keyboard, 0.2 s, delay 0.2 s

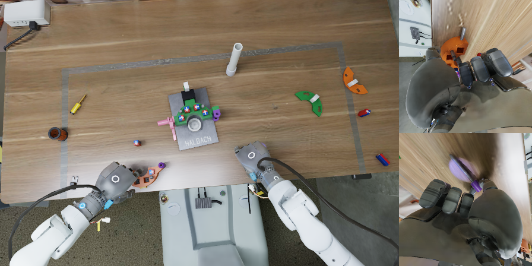R 155 879 50, 17 98 10, 28 5 -96, 15, tips -51 -149 233, -51 -170 232, -27 -142 136, -6 -143 132, 16 -145 128. L -217 857 -27, 0 100 1, 34 -1 94, 49, tips -53 140 228, -52 199 229, -21 153 128, -1 156 123, 20 157 118. Camera 888, 0 99 16, 100 0 0

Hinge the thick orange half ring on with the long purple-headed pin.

R> x14 L> w1 x30
